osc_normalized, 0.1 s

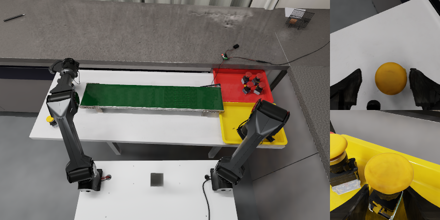R 253 -573 24, 38 -80 -46, -90 -44 2, 41. L 509 511 78, 24 54 -81, 89 -45 -4, 55. Camera -153 -37 896, 50 0 -87, -1 -100 0

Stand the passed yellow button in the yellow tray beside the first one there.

[0.000, 0.000, 0.000, 0.000, 0.000, 0.000, 0.76, 0.001, -0.004, -0.002, 0.000, 0.000, 0.000, -0.12]
